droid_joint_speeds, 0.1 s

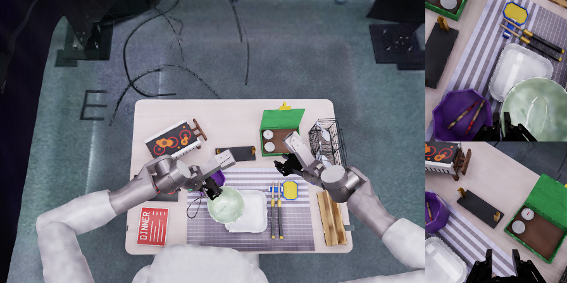R joints 62 82 -92 -112 66 23 6, 419 -256 170, 49 42 -77, 64 -77 0, 29. L joints -45 30 72 -103 -61 62 -2, 331 -50 127, 2 -53 -85, -90 -38 21, 6. Camera 74 -17 1281, 35 -1 -94, -1 -100 1

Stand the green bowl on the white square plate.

[0.00, 0.00, 0.00, 0.00, 0.00, 0.00, 0.00, 0.57, -0.64, -0.78, 0.92, 1.00, 0.06, -0.66, -0.56, 1.00]
